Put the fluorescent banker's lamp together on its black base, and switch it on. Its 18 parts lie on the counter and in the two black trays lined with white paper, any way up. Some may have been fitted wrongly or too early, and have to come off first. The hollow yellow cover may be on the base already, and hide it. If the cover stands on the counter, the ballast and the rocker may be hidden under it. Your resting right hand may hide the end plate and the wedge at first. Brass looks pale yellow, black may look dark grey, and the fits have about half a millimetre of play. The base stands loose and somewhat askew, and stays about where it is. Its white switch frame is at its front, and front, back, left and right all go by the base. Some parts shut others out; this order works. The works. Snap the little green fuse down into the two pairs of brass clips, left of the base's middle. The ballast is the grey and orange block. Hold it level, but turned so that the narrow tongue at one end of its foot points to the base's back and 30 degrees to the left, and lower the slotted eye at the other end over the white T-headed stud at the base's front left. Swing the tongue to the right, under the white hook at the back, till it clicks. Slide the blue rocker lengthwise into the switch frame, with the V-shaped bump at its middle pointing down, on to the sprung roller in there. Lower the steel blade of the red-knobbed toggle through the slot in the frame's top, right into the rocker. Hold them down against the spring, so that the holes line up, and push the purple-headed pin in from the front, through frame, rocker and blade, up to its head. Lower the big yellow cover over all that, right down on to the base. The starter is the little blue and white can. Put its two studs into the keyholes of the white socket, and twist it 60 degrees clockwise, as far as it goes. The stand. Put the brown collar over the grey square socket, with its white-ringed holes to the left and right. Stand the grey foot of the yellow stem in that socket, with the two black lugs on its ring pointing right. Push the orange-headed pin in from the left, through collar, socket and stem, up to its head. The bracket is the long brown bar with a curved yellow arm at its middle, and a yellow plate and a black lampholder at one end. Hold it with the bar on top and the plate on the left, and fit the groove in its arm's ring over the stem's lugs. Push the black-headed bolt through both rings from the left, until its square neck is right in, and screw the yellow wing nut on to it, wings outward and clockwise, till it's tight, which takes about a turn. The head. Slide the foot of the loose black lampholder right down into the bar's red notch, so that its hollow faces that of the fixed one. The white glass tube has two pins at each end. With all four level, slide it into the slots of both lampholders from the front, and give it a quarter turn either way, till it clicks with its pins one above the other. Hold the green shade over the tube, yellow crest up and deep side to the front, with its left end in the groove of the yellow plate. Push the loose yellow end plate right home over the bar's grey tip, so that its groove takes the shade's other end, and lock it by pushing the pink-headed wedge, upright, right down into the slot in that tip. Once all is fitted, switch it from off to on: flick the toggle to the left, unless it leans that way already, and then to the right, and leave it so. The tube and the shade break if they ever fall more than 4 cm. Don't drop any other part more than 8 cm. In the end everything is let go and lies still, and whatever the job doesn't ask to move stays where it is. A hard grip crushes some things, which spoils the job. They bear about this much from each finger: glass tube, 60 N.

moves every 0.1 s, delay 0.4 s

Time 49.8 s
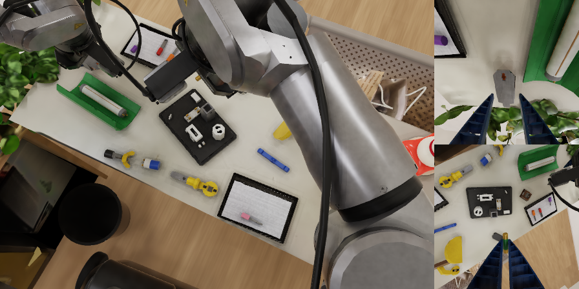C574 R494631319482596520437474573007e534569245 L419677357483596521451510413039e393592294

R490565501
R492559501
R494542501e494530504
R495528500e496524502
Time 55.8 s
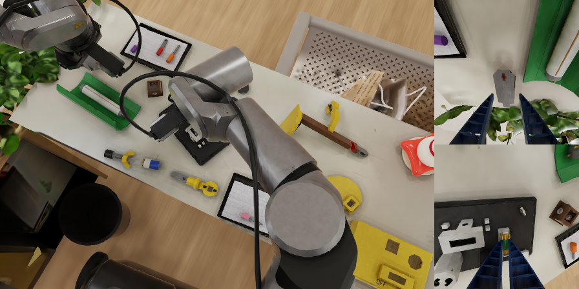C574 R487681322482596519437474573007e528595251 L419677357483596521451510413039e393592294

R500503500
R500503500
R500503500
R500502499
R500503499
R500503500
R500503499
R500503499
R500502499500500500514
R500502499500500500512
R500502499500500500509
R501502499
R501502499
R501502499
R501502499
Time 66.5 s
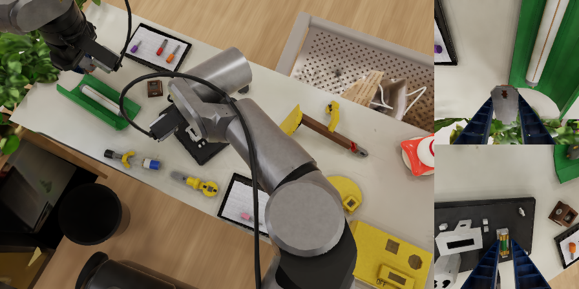C574 R487681322482596520437473573017e528595251 L423672346502600495466497406033e391592294

R505477494 L511463475477471479490e460495489
R500461490502497499500 L509460480476471480490e459494487
R491454485504493499500 L505461485476470482490
R480447478507487498525 L502460490476470482490
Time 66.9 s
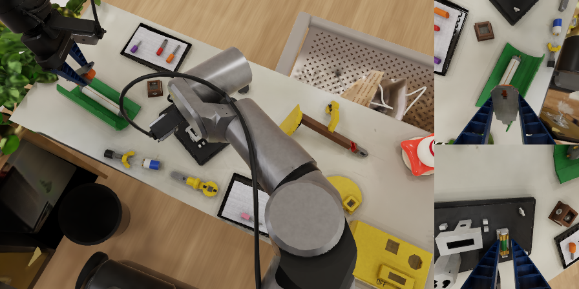C574 R487681321482597519437474573017e529593250 L430659332544586473500469405033e378591292

R474443474509484497525 L500459493475470483490
R465442474512479497515e513476487 L496459498474470484490
R461444476515474496500e509481490 L493460500475471483490
R452449478518469496500 L487462503474471484490
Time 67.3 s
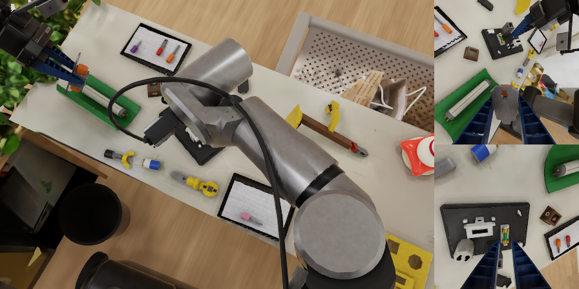C574 R484665314482596522430472566027e535585247 L434642325577558474524435428033e361589284

R448454480520465496500 L483465504473471484490
R445467484522462496500 L479467506472472484490
R446478488523461496500 L477470505471473483490
R453495491521465497500e498517506 L474473504471475482490
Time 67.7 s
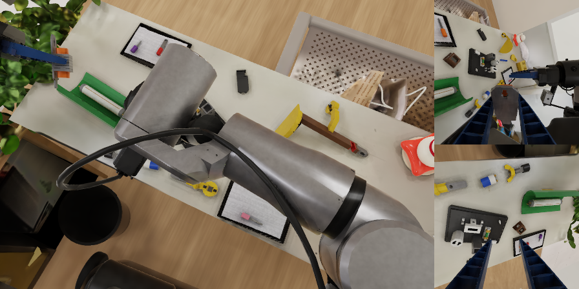C574 R469644304478592533411467531041e538576244 L432625325596529495526408471033e346584272

R461506495519470499500e500526507 L472479502470477482490
R472523502514475500500 L474487499470481482490
R480533509512479499500 L478492495471484482490
R490533511508486499500 L483505493476489485490
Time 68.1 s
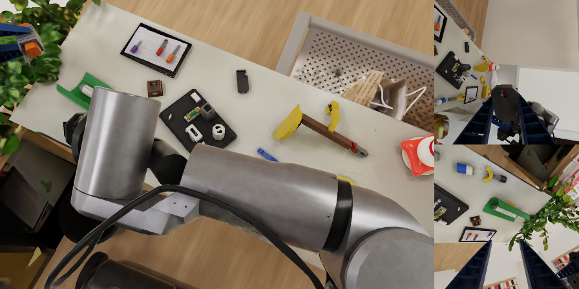C574 R448634299461580545409473470041e538575244 L423611327596507526502402518033e338574259

R493526509505491500500 L488514492481494488490
R497513506503496500500 L498527490487497492490
R500505501 L507534488491498495490
L520542482495499497490
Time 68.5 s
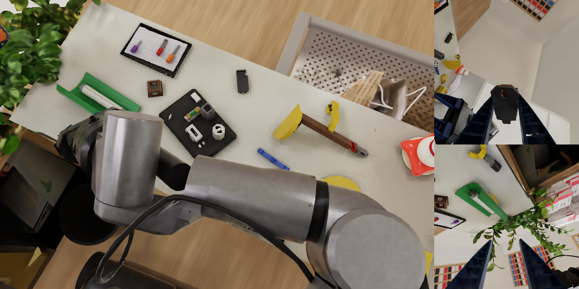C574 R438644302447572545423482438041e538585246 L414608326588498548470420552033e337566252

L530547479
L535551476
L535551476
L532547478e499558502
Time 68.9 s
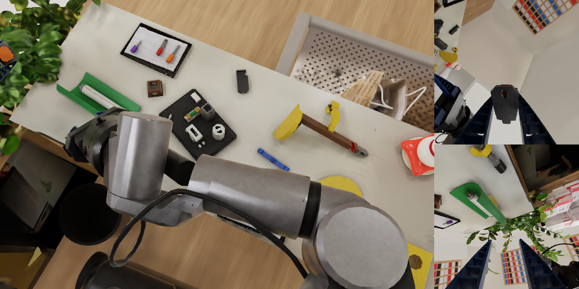C574 R438647303445571545425484435041e537588246 L416622321586498551462430561033e336573255

L529542481e501556496
L519529488
L514519492
L506508497
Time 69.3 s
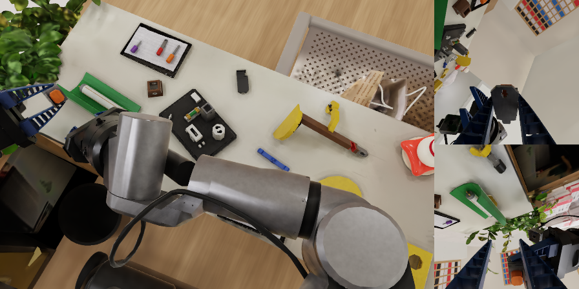C574 R438647303445571545425484435041e537588246 L431643311586498550462431562033e336591259

L502502499
hold
hold
hold
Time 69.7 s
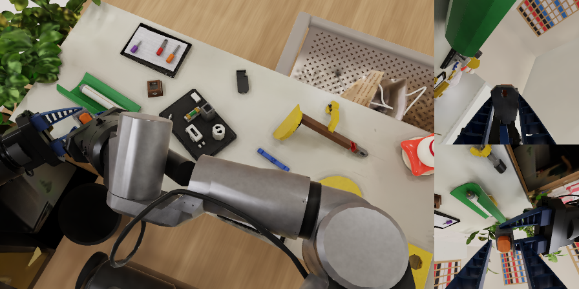C574 R438647303445571545425484435041e537588246 L437652307586498551461432562033e337604258

hold
R496506504501498499500
R492513508501496497500
R491515507500498498500
R492512506
R495508503
R498504501
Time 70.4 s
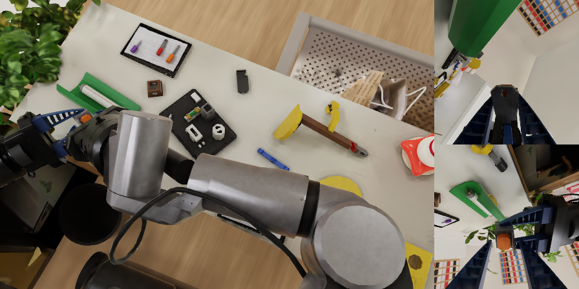C574 R436650305445571544427486433041e536589247 L437652307586498551462431562033e337605258

R499501500500499500460
R499501500500499500460
R500501500500500500472
R500501499500500500472
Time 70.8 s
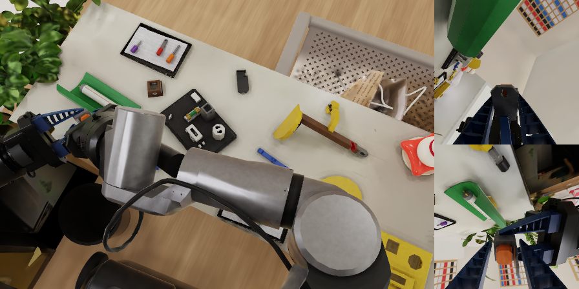C574 R434652306446571544427486433041e533591249 L437652307586498551462431562033e337605258

R499501499500500500472
hold
hold
hold
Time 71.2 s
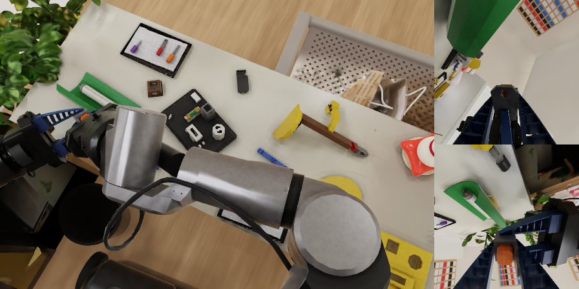C574 R434652307445571544427486433029e533591249 L437652307586498551462431562033e337605258

hold
L500500500500500500514
L500500500500500500512
L500500500500500500510
R502499502
R502499502
R502499502
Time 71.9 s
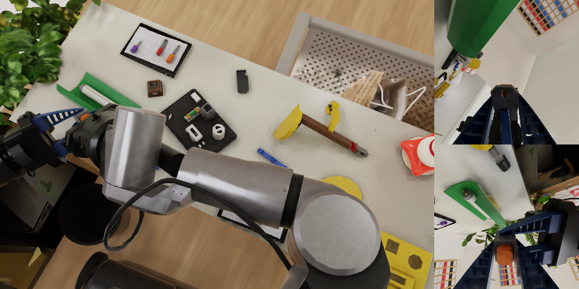C574 R434653306445571544428486432029e533591249 L437652308586498551462431561043e337605258

R501499501 L491501495
L482501490
L479504488
L482504489
L490503494
L496503498
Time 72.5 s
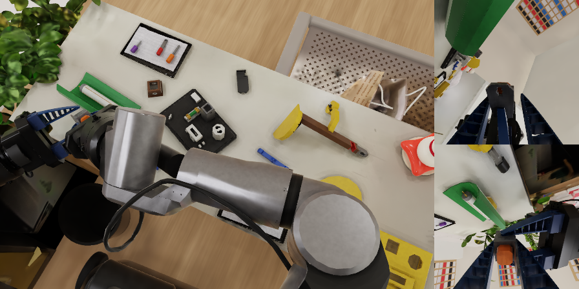C574 R434653306445571544428486432029e533591249 L434651306586497551461431561044e336604257

L499502500
L499502500
L499502499
hold
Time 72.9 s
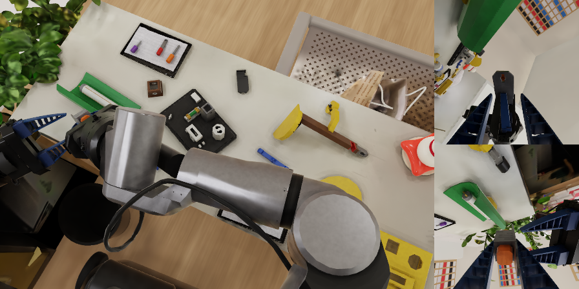C574 R434653306445571544428486432029e533591249 L430652303586497551462431561044e335601256

hold
hold
hold
R502498499494503505490
R504496499488506511490
